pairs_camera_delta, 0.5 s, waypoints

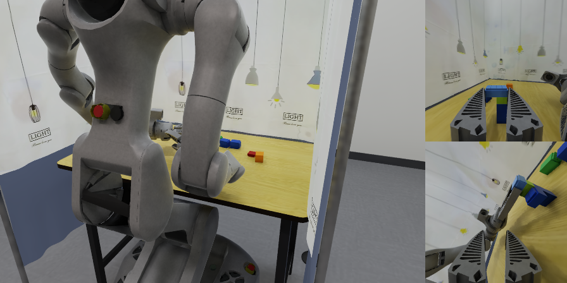R -162 -8 1182, -59 -31 74, 31 76 57, 60. L -65 -46 1282, 100 2 -5, -5 38 -92, 65. Camera 529, 0 -93 -38

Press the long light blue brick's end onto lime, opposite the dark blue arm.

R: position x=+19 y=-5 z=+2 rotation rx=+2.6 ry=+4.6 rz=-4.9 grip=-14 | L: position x=+0 y=+0 z=+0 rotation rx=+0.0 ry=+0.0 rz=+0.2 grip=+15
